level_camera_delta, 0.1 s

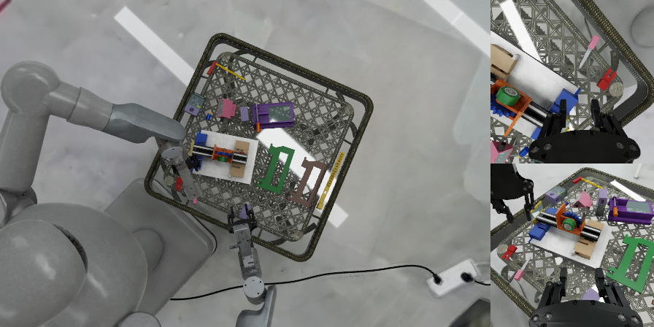R -18 1328 -13, -18 46 87, 98 -2 21, 37. L -179 1367 116, 11 97 -23, -92 1 -40, 32. Camera 1491, 0 99 10, 100 0 0

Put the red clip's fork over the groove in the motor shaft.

R524485474495491498499 L486512492500513501501
